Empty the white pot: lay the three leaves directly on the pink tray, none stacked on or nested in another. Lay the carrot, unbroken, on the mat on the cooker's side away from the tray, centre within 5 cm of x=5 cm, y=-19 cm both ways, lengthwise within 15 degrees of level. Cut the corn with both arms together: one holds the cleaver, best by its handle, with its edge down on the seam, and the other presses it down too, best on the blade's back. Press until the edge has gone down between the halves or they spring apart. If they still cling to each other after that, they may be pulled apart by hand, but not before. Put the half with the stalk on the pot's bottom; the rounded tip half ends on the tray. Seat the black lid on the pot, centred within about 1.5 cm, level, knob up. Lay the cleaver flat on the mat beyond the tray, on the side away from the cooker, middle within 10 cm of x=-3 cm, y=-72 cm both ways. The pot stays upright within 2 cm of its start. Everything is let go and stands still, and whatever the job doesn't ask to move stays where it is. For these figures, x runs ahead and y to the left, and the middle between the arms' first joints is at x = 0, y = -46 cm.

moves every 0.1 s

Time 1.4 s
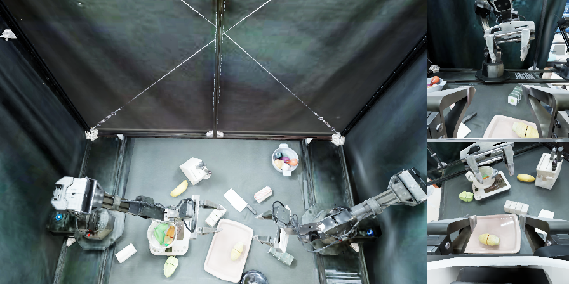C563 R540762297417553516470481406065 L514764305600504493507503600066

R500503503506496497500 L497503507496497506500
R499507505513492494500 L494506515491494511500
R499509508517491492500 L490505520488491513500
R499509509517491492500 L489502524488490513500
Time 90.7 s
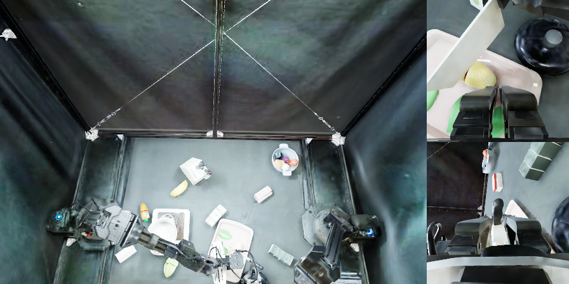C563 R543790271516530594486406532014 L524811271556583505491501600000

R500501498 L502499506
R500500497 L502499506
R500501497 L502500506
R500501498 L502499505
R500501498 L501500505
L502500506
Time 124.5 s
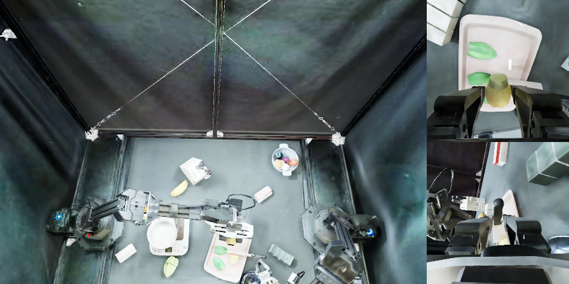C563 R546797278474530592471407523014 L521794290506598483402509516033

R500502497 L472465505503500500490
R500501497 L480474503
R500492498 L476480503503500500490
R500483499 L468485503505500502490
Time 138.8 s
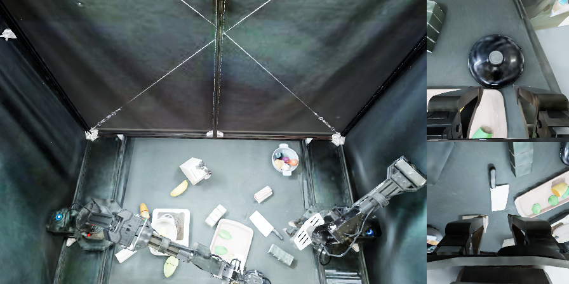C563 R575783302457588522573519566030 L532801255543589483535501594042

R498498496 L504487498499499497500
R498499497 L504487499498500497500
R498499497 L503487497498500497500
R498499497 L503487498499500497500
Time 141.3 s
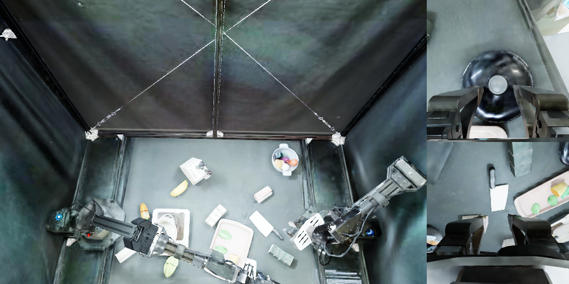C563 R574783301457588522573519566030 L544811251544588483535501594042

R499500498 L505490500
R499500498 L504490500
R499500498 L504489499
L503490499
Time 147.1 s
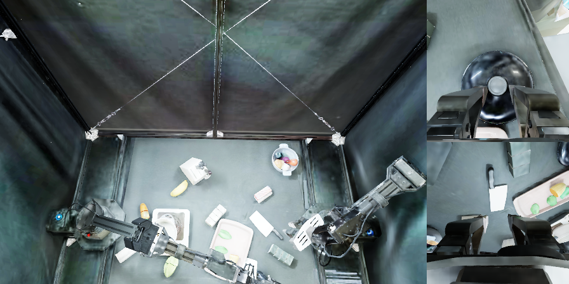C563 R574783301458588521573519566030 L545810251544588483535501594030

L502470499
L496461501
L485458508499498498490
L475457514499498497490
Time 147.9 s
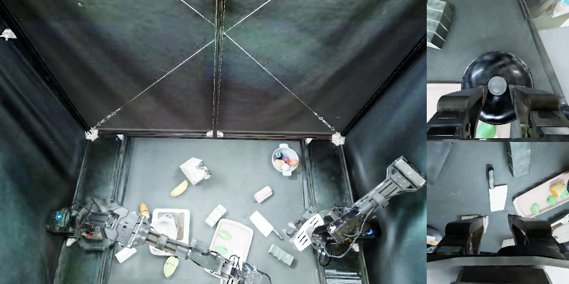C563 R574783301457588521573519566030 L529797258543589484532501595030

L468469518499498498490
L468470518499498498490
L468471519499497498490
L468472519499497498490
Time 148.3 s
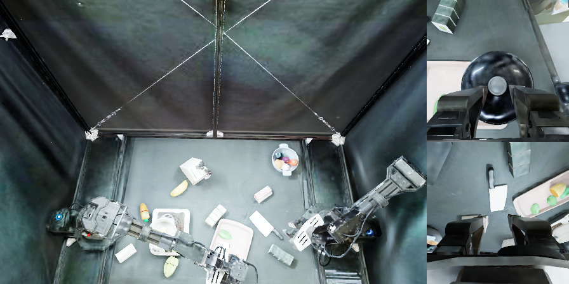C563 R574783301457588521573519566030 L518789264543589485530501595030

L466475519500497498490
L466476520500497499490
L465480520
L465483521499497499490
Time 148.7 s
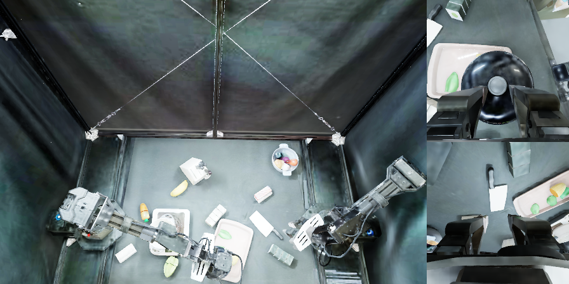C563 R574783301457588521573519566030 L505783271544589486528501596030

L464487520499497499490
L463490520499497499490
L463494520500497499490
L463495520500496499490
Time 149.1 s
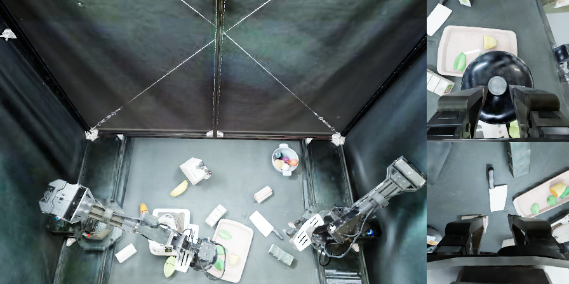C563 R574783301457588521573519566030 L492781278545589488525501597030

L463497520500496499490
L462499521500497499490
L463500521500497500490
L464500521500497500490
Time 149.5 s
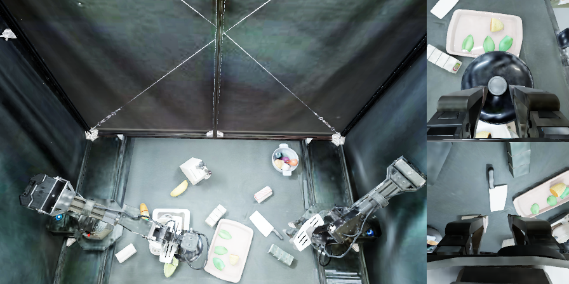C563 R574783301457588521573519566030 L479779285546588489522501598030

L462502520500497500490
L462503519500497500490
L465505518
L470507516
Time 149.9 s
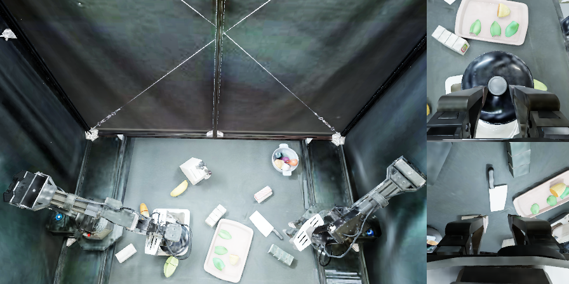C563 R574783301457588521573519566030 L467779291547588490519501598030

L475508513500499501490
L480508510
L484508508
L487508507
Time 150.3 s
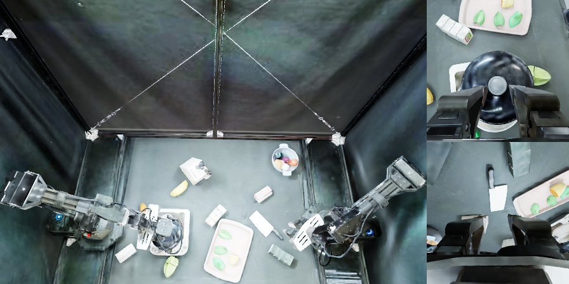C563 R574783301457588521573519566030 L461781295548587490519501598030

L489509506
L490508504
L491508504
L491508504
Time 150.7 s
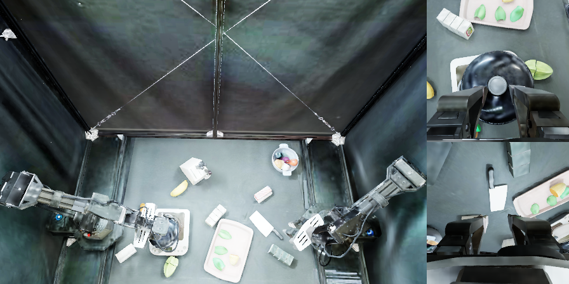C563 R574783301457588521573519566030 L457782296547587490519501598030

L492507504
L494506503
L496506502
L498505501
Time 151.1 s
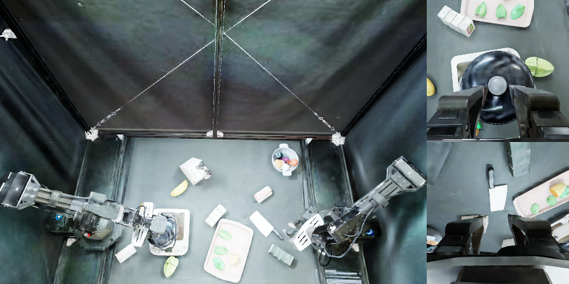C563 R574783301457588521573519566030 L456782297548587490518501598030

L498505501
L499505500
L499505501
L499505501
L499505500
L499505501
L499505501
L499505501
L499505500
L499505500
L499505500
L499505500
L499505500
L499505500
L499505500
L500504500
L499505500
L499505500
L499505501
L499505500
L499505501
L499505500
L499505501
L498510500
L498513501
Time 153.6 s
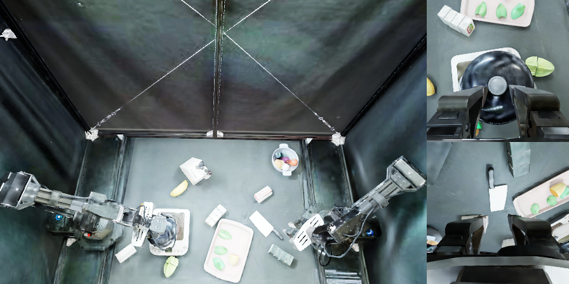C563 R574783301457588521573519566030 L456783297548587490519501598030

L498516501
L498516500
L498514501
L498514500
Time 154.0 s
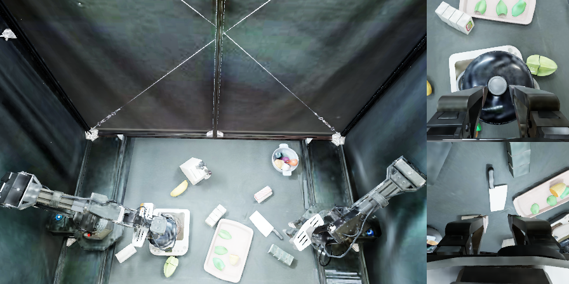C563 R574783301457588521573519566030 L456786297548587490518501598030

L498514500
L498514501
L498511501500499503515
L498508500500499503515
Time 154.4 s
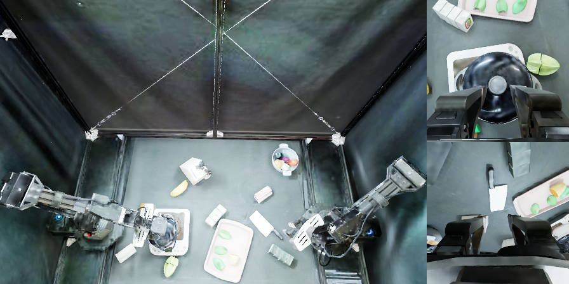C563 R574783301457588521573519566030 L456788297548587490518501598037

L498507501500499502511
L499506501
L498507500
L498506501
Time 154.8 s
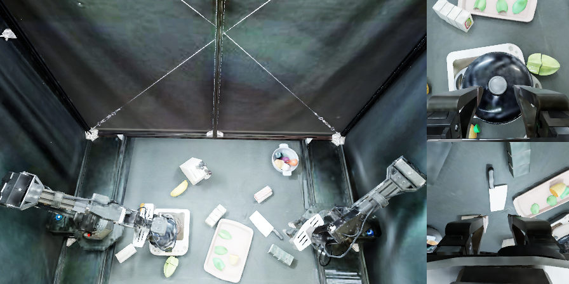C563 R574783301457588521573519566030 L455788297548587490518501598043

L498506501
L498506501
L497507501
L498506500
L498506501
L498506501
L498506500
L498505500
L498506500
L498506500
L498506500
L498506500
L498506500
L498506500
L498506500
L499505500
L498506500
L498506501
L498506500
L498506500
L498506500
L498506501
L498506500
L498506500
L498506500
L498506501
L492494502
L484482503
L480464504
L479453505
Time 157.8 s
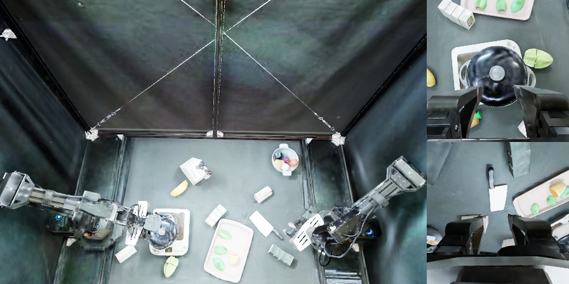C563 R574783301457588521573519566030 L450780298547588490518501598043

L481454505
L484460505
L492476503
L498490500
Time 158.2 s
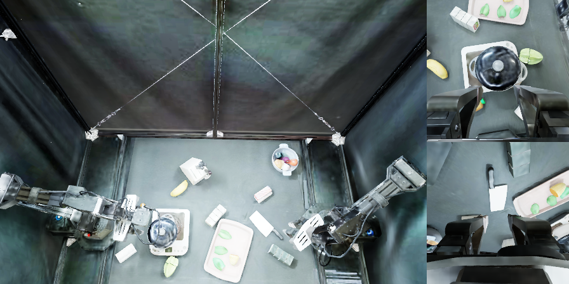C563 R574783301457588521573519566030 L444768300547588491518501598043

L502498499
L503500499
L503500499
L503500499
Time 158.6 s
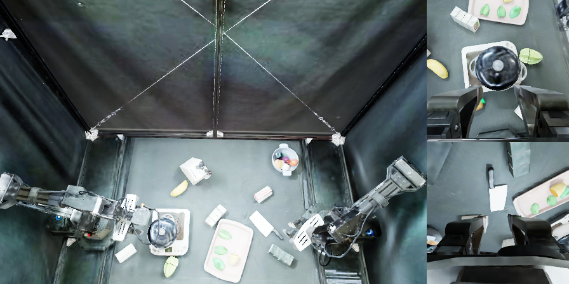C563 R574783301457588521573519566030 L444767300547588491518501598043

L502501500
L503500499
L503500500
L502501499
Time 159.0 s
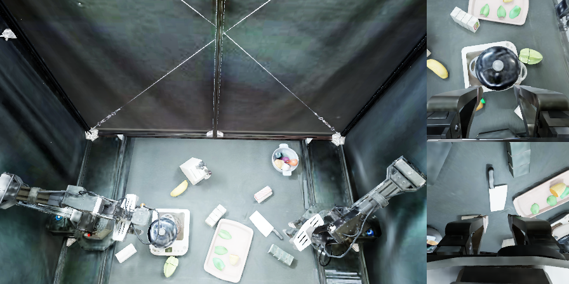C563 R574783301457588521573519566030 L444767300547588491518501598043

L503500500
L502501500
L503500500
L503501499
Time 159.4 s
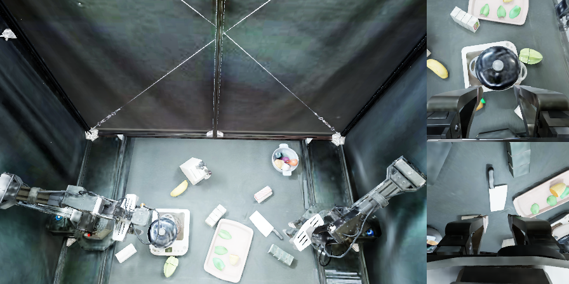C563 R574783301457588521573519566030 L444767300547588491518501598043

L503500500
L503500500
L503500499
L503501499
L503500499
L503501499
L503501499
L503500499
L503501499
L503501499
L503501500
L503500499
L503500499
L503500499
L503500500
L503500499
L503501499
L503501500
L503500499
L503501500
L503501500
done
